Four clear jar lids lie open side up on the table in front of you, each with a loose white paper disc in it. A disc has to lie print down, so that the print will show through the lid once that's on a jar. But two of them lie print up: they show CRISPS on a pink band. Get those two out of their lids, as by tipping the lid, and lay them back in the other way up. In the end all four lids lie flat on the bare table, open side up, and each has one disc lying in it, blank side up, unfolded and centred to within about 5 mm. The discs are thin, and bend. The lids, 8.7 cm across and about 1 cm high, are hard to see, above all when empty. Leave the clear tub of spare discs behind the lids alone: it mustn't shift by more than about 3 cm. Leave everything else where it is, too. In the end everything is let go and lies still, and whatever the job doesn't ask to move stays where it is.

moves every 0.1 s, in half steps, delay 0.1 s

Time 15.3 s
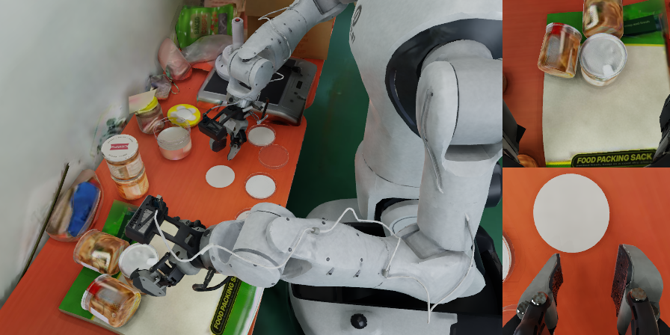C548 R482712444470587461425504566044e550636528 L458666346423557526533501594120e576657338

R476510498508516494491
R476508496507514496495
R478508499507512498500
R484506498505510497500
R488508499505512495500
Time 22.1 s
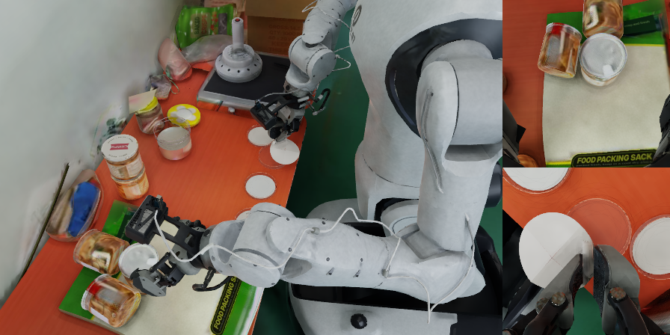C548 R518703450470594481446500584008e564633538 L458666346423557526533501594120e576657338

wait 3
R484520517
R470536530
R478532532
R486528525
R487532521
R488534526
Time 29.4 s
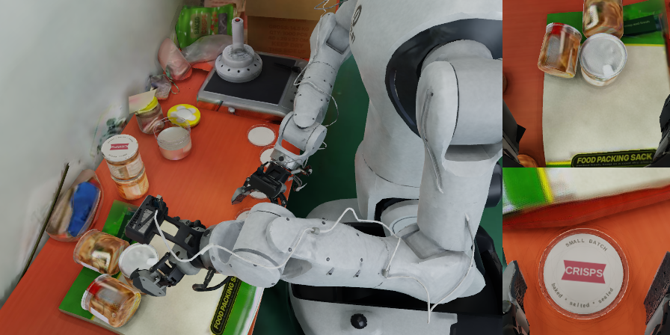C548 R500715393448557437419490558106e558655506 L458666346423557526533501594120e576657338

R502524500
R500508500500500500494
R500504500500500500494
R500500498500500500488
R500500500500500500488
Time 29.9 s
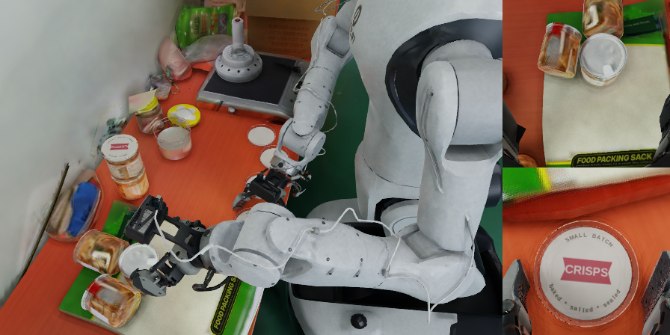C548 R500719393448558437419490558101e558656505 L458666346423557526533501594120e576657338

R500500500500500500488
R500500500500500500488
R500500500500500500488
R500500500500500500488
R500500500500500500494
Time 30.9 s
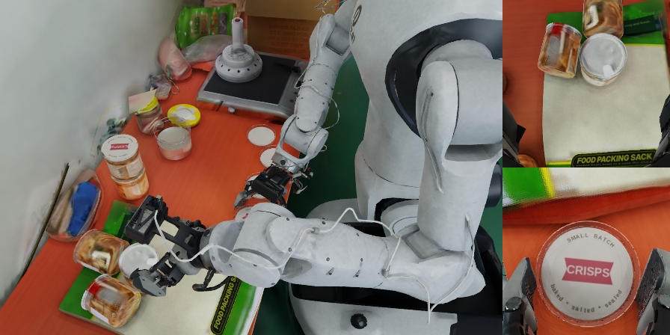C548 R501716393447558438419486557089e557655505 L458666346423557526533501594120e576657338

R440442526519492523500
R433466529516492520500
R439484530514494518500e484486508
R437490532516494518500e486488507
R432494535516494518500
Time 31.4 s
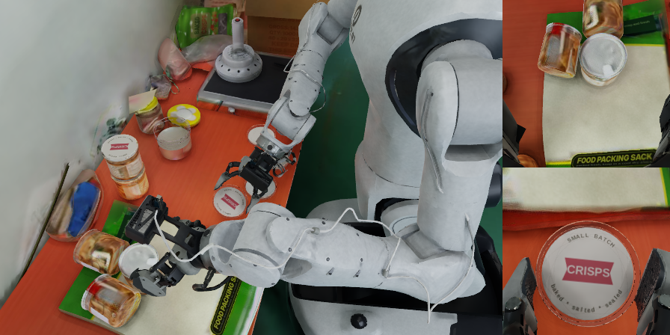C548 R487705399440557443420461545089e549649509 L458666346423557526533501594120e576657338

R434494533515496516500
R434496533515496516500
R433498531516494518500
R437498530514494518500
R444496525513494515500
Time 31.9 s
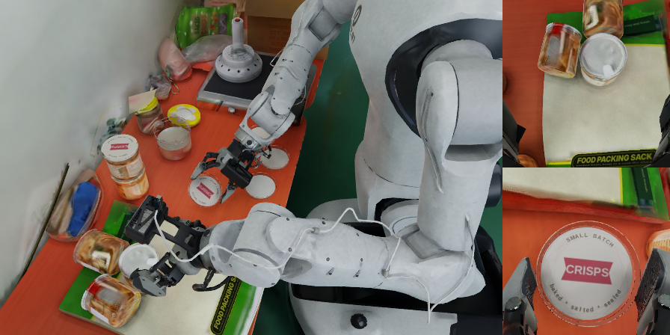C548 R471705407435555447425444535089e544645510 L458666346423557526533501594120e576657338

R449498523513496514500
R454498520511496513500
R464498514508496510500
R472498514506498508500
R477498509506498508500
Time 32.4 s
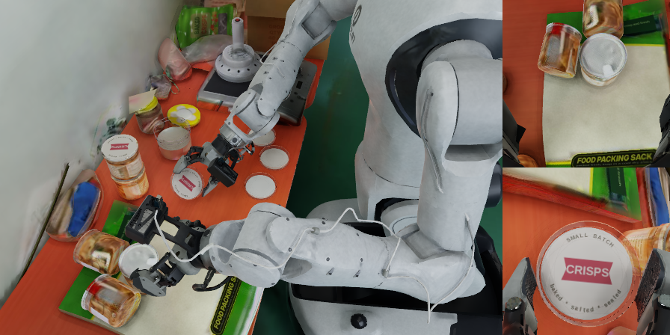C548 R460705412431552450430433526089e540642509 L458666346423557526533501594120e576657338

R482498508508496508500
R484498506508496508500
R484498506506498508500e499502496
R484498504506498508500e501504496
R484500504504498507500
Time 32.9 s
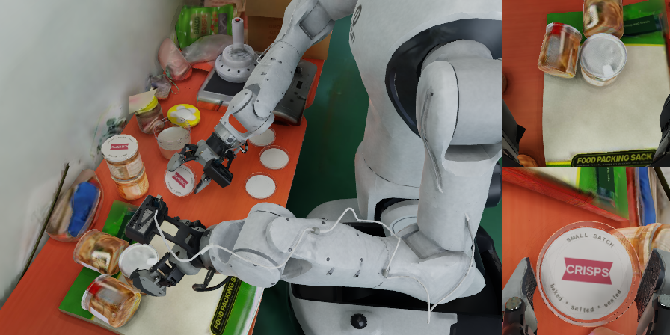C548 R456705414429551452434428520089e539641508 L458666346423557526533501594120e576657338

R489500503503498505500
R495498503537474526500
R498496500569452548500
R496496499579444554500
R496496499581444555500
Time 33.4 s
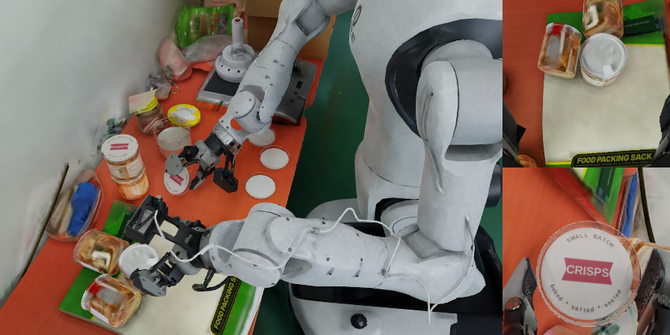C548 R454706416428550452454413479089e534636508 L458666346423557526533501594120e576657338

R496496501581444557500
R496496501581442557500
R496498501581444555500
R496496501581444555500
R496494499581442555500
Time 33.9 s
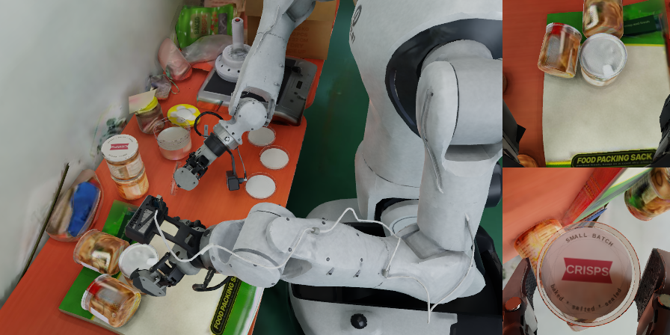C548 R452706418428549451522450417089e524623503 L458666346423557526533501594120e576657338

R496496501581442555500e465440457
R496496501548466532500e482466473
R498498501512492509500
hold
hold
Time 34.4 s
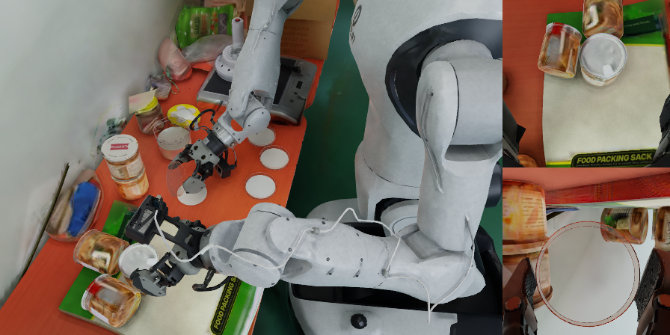C548 R451704419429550451556498417089e519614498 L458666346423557526533501594120e576657338

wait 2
R498498500466524477500
R498498500433548455500
R500502502419556445500
R501502502417558445500
R501502504419558445500
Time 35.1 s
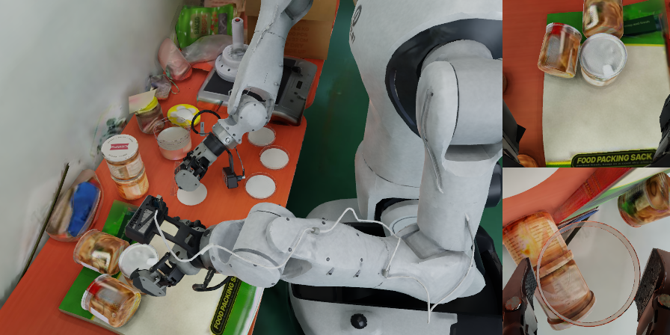C548 R452705418428549451520446418089e524623503 L458666346423557526533501594120e576657338

R501500502419558445500
R502502500419556445500
R502502500419556445500
R501502502419558445500
R500500502419558445500
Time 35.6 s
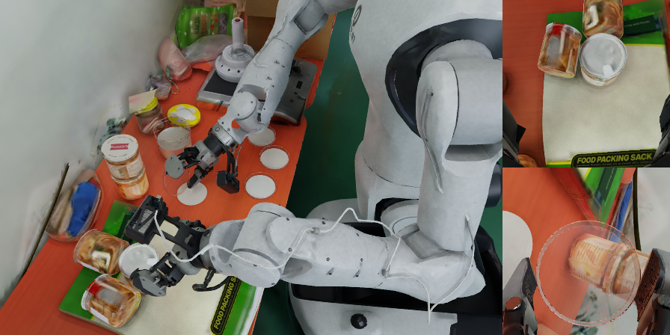C548 R454705416428550452452414483089e535637508 L458666346423557526533501594120e576657338

R520500493443536457500
R539500485468518472500e536532505
R555500476479508478500e536528505
R567500471480508479500
R561502476486506482500
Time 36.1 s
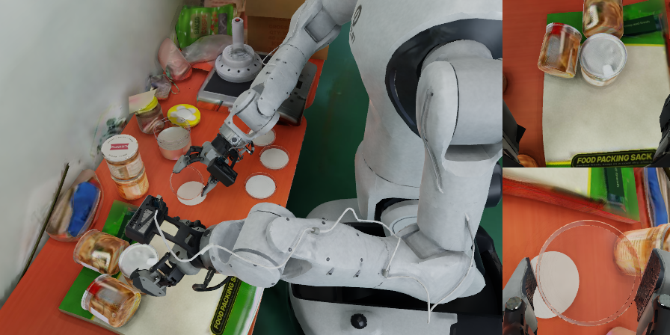C548 R462704411432553450429436529089e544646508 L458666346423557526533501594120e576657338

R561500472485506484500
R564500473483508484500
R562502474485506484500
R562504474485506484500
R564504474484506482500
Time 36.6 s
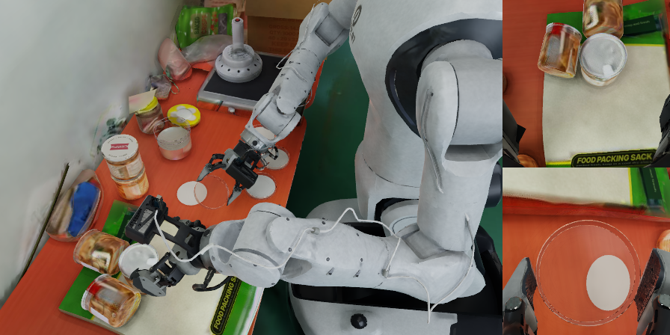C548 R478704404437556446423451540089e551650509 L458666346423557526533501594120e576657338

R562506474486504482500
R560510475485506484500
R562514472484508482500e544524490
R562514472484506482500
R549532477484506482500
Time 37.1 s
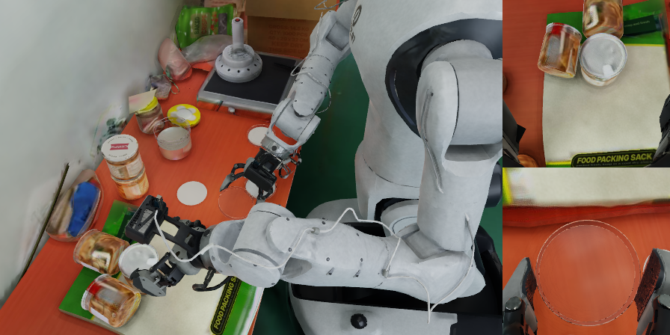C548 R493706397442558442419469550089e559655508 L458666346423557526533501594120e576657338

R542550481482508481500
R531552489485508484500
R518544494489506487500
R505540497491506487500
R500530500494504492500
